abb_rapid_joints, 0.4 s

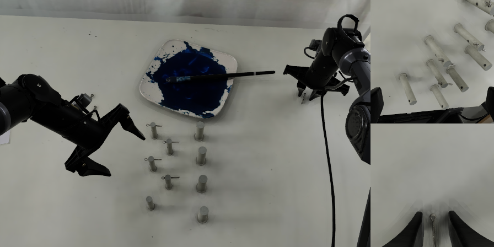R joints -12 139 -115 -1 65 22, 503 -344 13, 8 -5 -100, -42 -91 1, 24. L joints -9 98 -54 -46 61 -20, 264 127 121, -7 -59 -81, 60 -67 43, 100. Camera 4 0 716, 49 -1 -87, 2 -100 2
T_ROB_R: MoveAbsJ [-11.8,139.4,-115.2,-1.5,65.5,21.5], vmax, fine, tool0;
T_ROB_R: g_MoveTo 24.0;
T_ROB_L: MoveAbsJ [-8.5,97.6,-54.2,-46.3,61.2,-19.6], vmax, fine, tool0;
T_ROB_L: g_MoveTo 99.6;

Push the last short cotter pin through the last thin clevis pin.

T_ROB_R: MoveAbsJ [-11.9,139.8,-115.2,-0.9,64.3,21.2], vmax, fine, tool0;
T_ROB_R: g_MoveTo 19.0;
T_ROB_L: g_MoveTo 99.7;
